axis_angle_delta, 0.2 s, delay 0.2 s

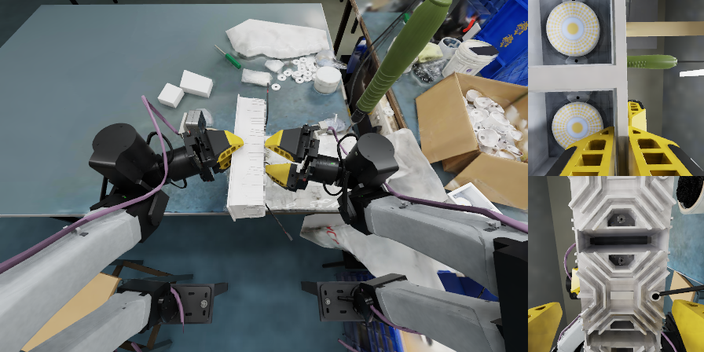R 276 -12 202, 25 97 1, -1 1 -100, 94. L 285 52 236, 37 -93 -1, 2 0 100, 8. Camera 58 4 556, 44 -1 -90, -1 -100 0

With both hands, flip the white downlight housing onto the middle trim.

right position: 0.5 1.5 -0.6; rotation: -0.18 0.79 -0.59 1.2; gripper: 9.4
left position: 0.0 0.0 0.0; gripper: 0.0
